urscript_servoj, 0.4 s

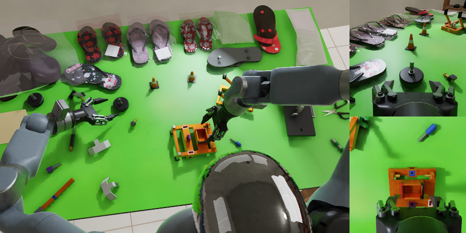R joints -133 -50 73 101 -118 19 30, 427 -89 80, 0 41 -91, -100 1 0, 69. L joints -5 -43 72 -50 -69 -17 49, 614 223 28, 38 -78 -50, -90 -44 0, 76. Camera -38 104 1206, 43 -8 -90, -18 -98 0
servoj([-2.3161, -0.8693, 1.2673, 1.7637, -2.0679, 0.3267, 0.5272]) # right
rq_move(84) # right
servoj([-0.0822, -0.7445, 1.2506, -0.8725, -1.2066, -0.3032, 0.8534]) # left
rq_move(68) # left

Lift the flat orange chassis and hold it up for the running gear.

servoj([-2.3216, -0.8807, 1.2719, 1.7493, -2.0666, 0.3211, 0.5355]) # right
rq_move(82) # right
rq_move(69) # left
